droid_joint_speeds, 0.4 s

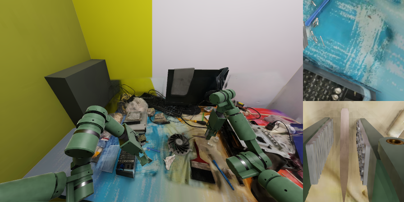R joints 154 -89 68 67 25 -127 -54, 550 -396 23, 0 0 -100, -98 20 0, 22. L joints -124 -114 152 -120 -25 127 -20, 380 24 121, 17 -39 -90, -92 -39 0, 85. Torso joints 25. Base. Camera 110 -1 620, 83 0 -56, 0 -100 0

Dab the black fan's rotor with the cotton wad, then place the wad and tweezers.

[-0.02, 0.00, 0.00, 0.00, 0.00, 0.02, -0.01, 0.73, 0.00, 0.00, 0.00, 0.00, 0.00, 0.00, 0.00, 0.00, 0.000, 0.000, 0.000, 0.000]
